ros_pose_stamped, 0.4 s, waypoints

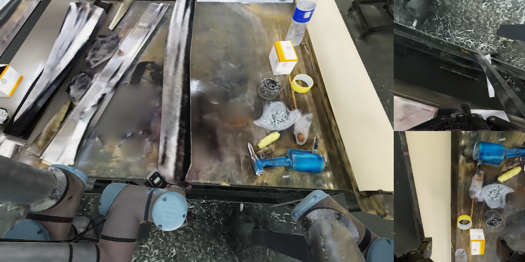R 373 -496 436, 49 -2 -87, 0 100 -2, 88. L 188 105 27, 32 12 -94, -33 94 0, 0. Camera 74 1 760, 44 4 -90, 4 -100 -2
right_pose: {position: {x: 0.3725, y: -0.4959, z: 0.4362}, orientation: {x: -0.005, y: 0.968, z: -0.010, w: 0.252}}
right_gripper: {position: 0.0876}
left_pose: {position: {x: 0.1884, y: 0.1054, z: 0.0269}, orientation: {x: -0.163, y: 0.971, z: 0.031, w: 0.171}}
left_gripper: {position: 0.0000}

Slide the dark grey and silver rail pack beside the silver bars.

left_pose: {position: {x: 0.1987, y: 0.1095, z: 0.0282}, orientation: {x: -0.159, y: 0.972, z: 0.030, w: 0.171}}
left_gripper: {position: 0.0004}
